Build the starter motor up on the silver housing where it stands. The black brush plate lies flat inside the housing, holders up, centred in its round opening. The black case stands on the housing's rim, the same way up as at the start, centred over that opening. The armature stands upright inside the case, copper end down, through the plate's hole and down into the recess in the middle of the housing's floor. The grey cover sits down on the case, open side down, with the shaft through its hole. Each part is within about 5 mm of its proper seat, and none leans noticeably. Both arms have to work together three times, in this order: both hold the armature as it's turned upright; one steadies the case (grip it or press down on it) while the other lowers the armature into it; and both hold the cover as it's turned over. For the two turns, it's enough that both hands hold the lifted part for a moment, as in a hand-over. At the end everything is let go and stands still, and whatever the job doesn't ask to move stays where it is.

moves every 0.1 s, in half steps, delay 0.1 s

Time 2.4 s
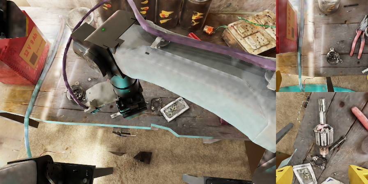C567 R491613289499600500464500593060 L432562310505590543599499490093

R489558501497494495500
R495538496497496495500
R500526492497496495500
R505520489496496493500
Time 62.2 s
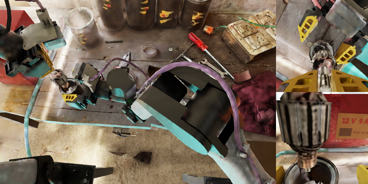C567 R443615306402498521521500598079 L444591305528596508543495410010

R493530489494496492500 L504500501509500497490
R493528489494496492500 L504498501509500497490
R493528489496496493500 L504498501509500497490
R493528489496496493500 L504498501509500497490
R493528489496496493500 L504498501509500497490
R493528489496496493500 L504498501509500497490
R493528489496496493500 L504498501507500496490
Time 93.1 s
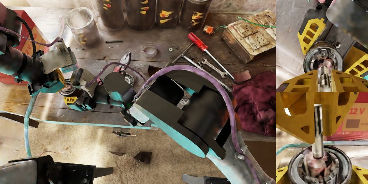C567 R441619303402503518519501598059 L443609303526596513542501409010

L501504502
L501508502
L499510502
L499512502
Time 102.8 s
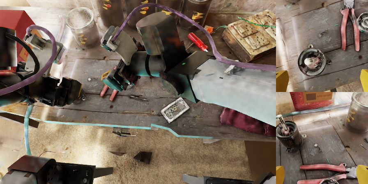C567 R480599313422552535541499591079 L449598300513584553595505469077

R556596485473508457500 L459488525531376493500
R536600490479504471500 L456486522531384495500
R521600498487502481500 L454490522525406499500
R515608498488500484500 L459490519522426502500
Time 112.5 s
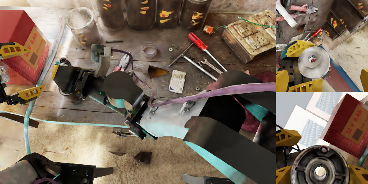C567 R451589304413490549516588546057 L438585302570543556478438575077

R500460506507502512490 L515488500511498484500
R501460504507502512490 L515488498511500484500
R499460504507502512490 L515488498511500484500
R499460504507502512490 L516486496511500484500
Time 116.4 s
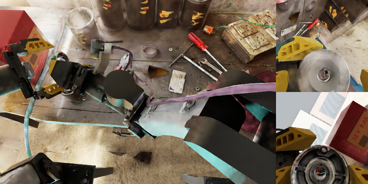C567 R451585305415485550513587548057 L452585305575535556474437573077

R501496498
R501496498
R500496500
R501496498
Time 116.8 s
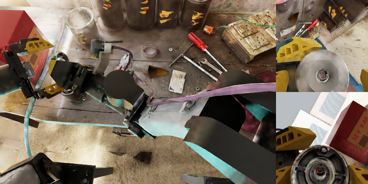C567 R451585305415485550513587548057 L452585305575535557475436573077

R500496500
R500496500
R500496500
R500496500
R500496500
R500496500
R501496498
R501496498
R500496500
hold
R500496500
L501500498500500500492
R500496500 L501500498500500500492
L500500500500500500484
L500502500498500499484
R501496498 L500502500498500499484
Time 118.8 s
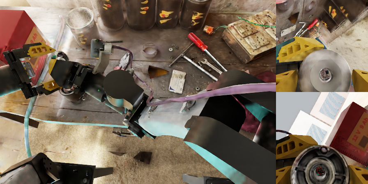C567 R451584305415484551513587548057 L452585305575535556475436573057

L499500502
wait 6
R501498498500498500528
R501498498500498500528
R501500498500498500519
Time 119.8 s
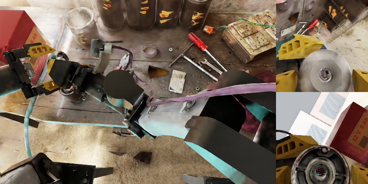C567 R451584305415484551512587548083 L452585305575535556475436573057

R498504499
R498506499
R498508499
R510508495
R523508492
R553510482499498496500
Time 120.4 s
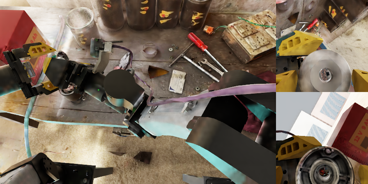C567 R452583304415483550511587548084 L452585305575535556475436573057

R580514478498500493500
R602510478496500480500 L488502499
R614504488496500470500 L478506498
R616502495494500450500 L462508493502502509490
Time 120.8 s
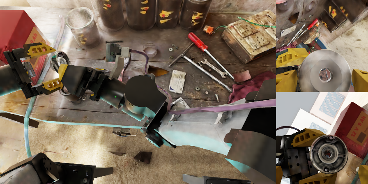C567 R464581300415486550513587547084 L451586306575535556475436573057

R609516497491498433500 L456504487503506518490
R604546495483496416500 L463494485509514540490
R602580495476496403500 L475496480512518560490
R604594495471496395500 L487500475512522579490
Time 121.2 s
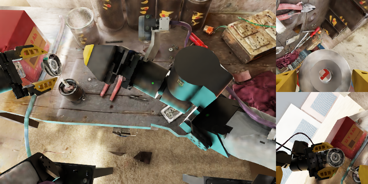C567 R485567299415503553534580550084 L444588306570544556485432571057

R611586491467496394500 L491504474511524591490
R630576484466496390500 L495500475512524600490
R647570477465494385500 L487500480513522604490
R664564467464494381500 L476502482514518606490
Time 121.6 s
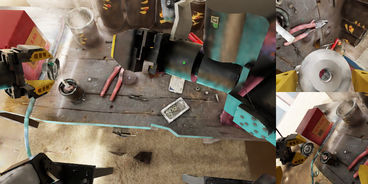C567 R498565302424535554562565545084 L445590304556565552521429567057

R678560461462494376500 L467502486514514608490
R679564459462494376500 L459496492518512610490
R675572460457496379500 L452490498523512611490
R646580458457496398500 L447484503525510614490
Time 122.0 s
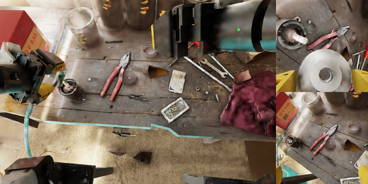C567 R522560302454571553587526541084 L448593299525584549566448555057

R620568461462496418500 L443482508529508615490
R584558464467496442500 L444490515528504604490
R555546475474498461500 L442496518528502596490
R537542482479498473500 L450504529524496574490
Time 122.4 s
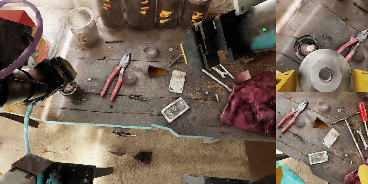C567 R533564298474585546591505541084 L447595299493583555589481541057

R529536488481500480500 L461508539523494557490
R523534492482500482500 L472514544518492539490
R521532492482502484500 L481516544517492526490
R521532494482502484500 L483502535516494517490
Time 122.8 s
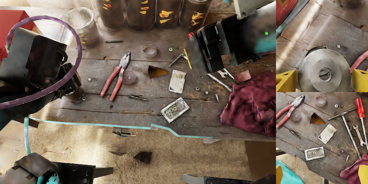C567 R534564297476586545591503541084 L445601302478579557592497540057

R521532494484502485500 L484488526517494513490
R518530495484502485500 L484480518515496513490
R518530495483500487500 L481482513511496514490
R518530495483500487500 L483486509509496513490
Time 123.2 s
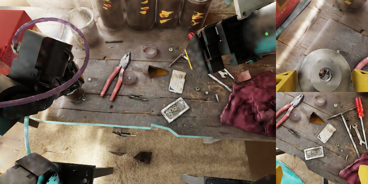C567 R534564297477586545591503541084 L446601304478577560591495540057

R518530495483500487500 L481486507506496514490
R516530494483502487500 L481486507506496514490
R516530494483502487500 L481486507506496514490
R516530494483502487500 L481486507506496514490
R516530494483502487500 L481486507507496512490
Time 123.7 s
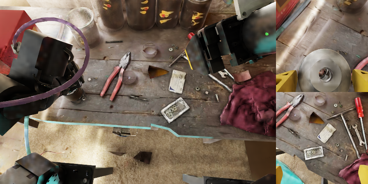C567 R534564297477586545591503541084 L446601305477576560591496541057

R518530495483502487500 L483486508507496512490
R518530495483502487500 L488488507506496508490
R516528494484502489500 L490490505506498508490
R517522492488500490500 L492490506505498506490
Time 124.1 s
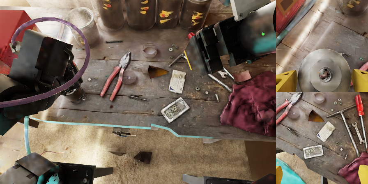C567 R535566298478588543591502541084 L444600305474575561591498541057

R517520492488500490500 L492492506505498506490
R514520494488500490500 L493492504505498506490
R514520494488502490500 L493492504505498506490
R514520494488502490500 L493492504505498506490
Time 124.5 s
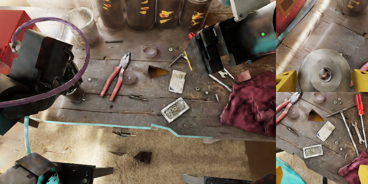C567 R535566298479588543591502541084 L444600305474575561591498541057

R514520494488502490500 L493492504505498506490
R514518494488502492500 L493492504505498506490
R512518493488500492500 L494494505
R512516495490500493500 L495496503
R510514495492500493500
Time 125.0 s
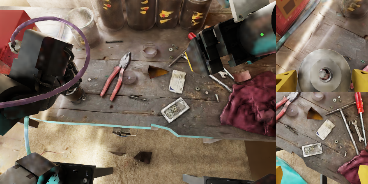C567 R535567297480589541591502541084 L444599305472573562591499542057

R510512495493500494500
R509512497493500494500
R509512497493500494500
R509512497493500494500 L499506498501500498490
R509512497493500494500 L499514498503500497490
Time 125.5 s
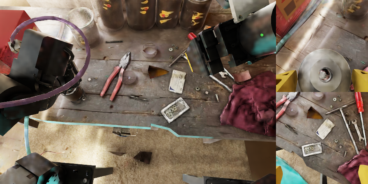C567 R535567297480589541591502541084 L444599306472573562591500542057

R509512497493500494500 L497518497
R507510496495500496500 L497516497506500495490
R507508498 L499508502508500494490
R503504497 L501506502508500494490
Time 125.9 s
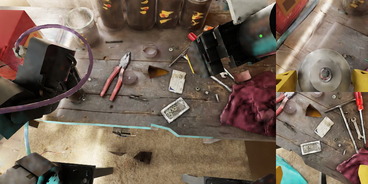C567 R536568297482590540591501541084 L443603305472573562591500541057

R502504499 L503502503506500495490
R501502498 L503498503504500495490
R501504496 L501496502
R501504496 L499496502
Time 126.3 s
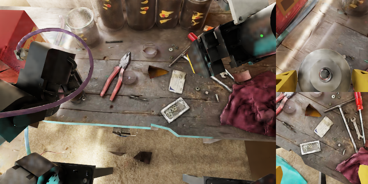C567 R536568297482590540591501541084 L443604305472572563591499541057

hold
R501502498
R501504498
hold
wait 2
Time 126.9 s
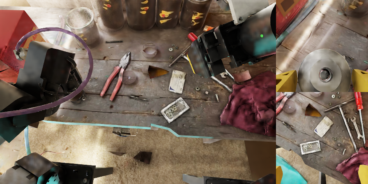C567 R536568297482590539591501541084 L443604305472572564591498541057

hold
L504502499
L504502499
hold
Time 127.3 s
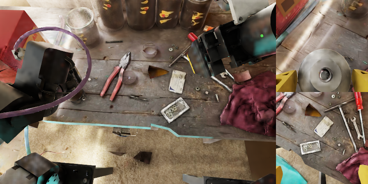C567 R536568297482590539591501541084 L443603305473572564591497542057

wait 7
L500504500
L499506502498500501490
L499510502
L499512502495500503490
L499516502493500502490
L499518502493500504490
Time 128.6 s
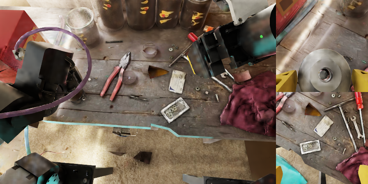C567 R537568297482590539591501541084 L444604305474573564591497541057

L499518502493500504490
L500500500500500500490
L500500500
hold
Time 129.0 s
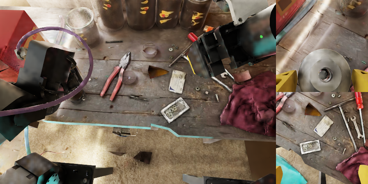C567 R537568297482590539591501541084 L444604306474572564591497541057

hold
L497496495500500500490
L496490493502500501490
L496490493
L496494493
L495500494
L495502494
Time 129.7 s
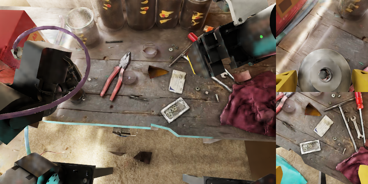C567 R537568297482590539591501541084 L444603306475571566591494541057

L495502494
L496504493
L496504493
L495502494
L495502494
L495502494
L495502494
L495502494
L495502494
L495502494
L495502494
L495502494
L495502494
L495502494
L495502494
L495502494
L497502495
L497500497
hold
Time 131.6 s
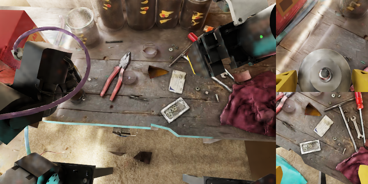C567 R537568297482590539591501541084 L444603305474572565591496541057

hold
hold
L499500502
L501502504498500501490
L501502504
L501502504
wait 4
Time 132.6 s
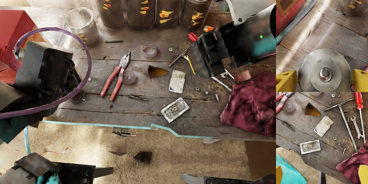C567 R537568297482590539591501541084 L443604305474573564591497541057

L501496502
L501494502
L501494502
L501494502
L501494502
L501494502
L501494502
L501494502
L501496502
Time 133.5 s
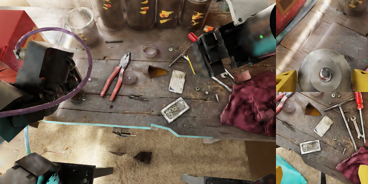C567 R537568297482590539591501541084 L443604305474573563591497541057

hold
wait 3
L500498500
hold
hold
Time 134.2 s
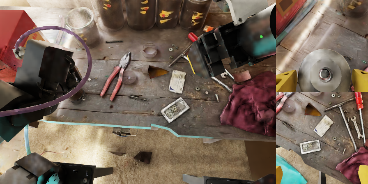C567 R537568297482590539591501541084 L444603305474572564591497541057

hold
hold
hold
L502500501
L501498502502498501490
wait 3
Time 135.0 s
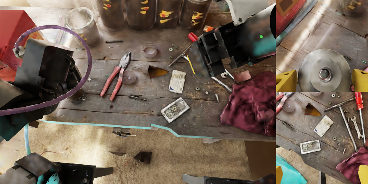C567 R537568297482590539591501541084 L444603306474573563591497541057

hold
L500502500500500500490
L499506498498500501490
L498508499
L500510500495500503490
L501512498495500503490
L501512498495500503490
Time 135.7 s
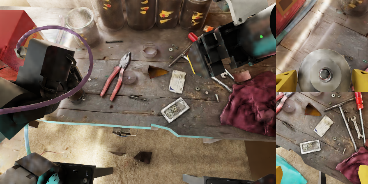C567 R537568297482590539591501541084 L444605306473574562591499541057

L499510498495500503490
L498510499
L498510499495500503490
L499510498
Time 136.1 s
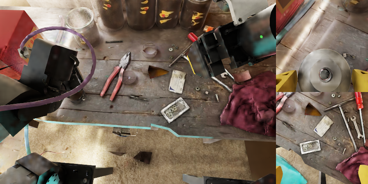C567 R537568297482590539591501541084 L444606306472575560591501541057

L501508498
L501504498
L501504498
L499504498
L499504498
L499504498
L499504498
L499504498
L499504498
L501504498
L499504498
L498504499
L498504499
L501504498
L501504498
L501504498
L499504498
L499504498
L499504498
L499504498
L499504498
L499504498
L499504498
L499504498
L498504499
L498508499495500503490
L501512498495500503490
L499516498
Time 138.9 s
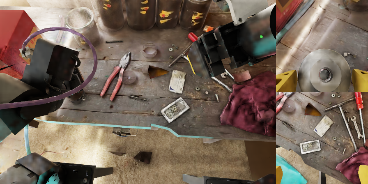C567 R537568297482590539591501541084 L444607306471576559591503541057

L497516497502500501490
L495520494504498499490
L495524494507498498490
L496518499511498497490
